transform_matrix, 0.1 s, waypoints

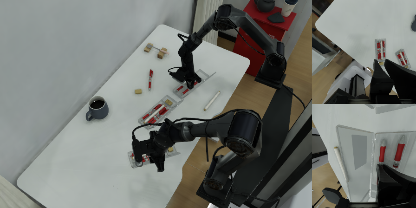R 319 -184 20, -24 7 -97, 93 -26 -25, 10. L 233 338 217, 25 3 -97, 67 -72 15, 24. Camera -26 742 1232, 30 -50 -82, -86 -51 0
right matrix: 0.273 0.931 -0.241 0.319 0.962 -0.264 0.070 -0.184 0.002 -0.250 -0.968 0.020; gripper: 0.010
left matrix: 0.696 0.673 0.252 0.233 0.689 -0.724 0.031 0.338 0.203 0.152 -0.967 0.217; gripper: 0.024

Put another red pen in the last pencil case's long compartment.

right matrix: 0.270 0.930 -0.248 0.314 0.963 -0.260 0.072 -0.181 0.003 -0.259 -0.966 0.018; gripper: 0.000
left matrix: 0.696 0.672 0.251 0.233 0.688 -0.725 0.032 0.338 0.203 0.150 -0.968 0.218
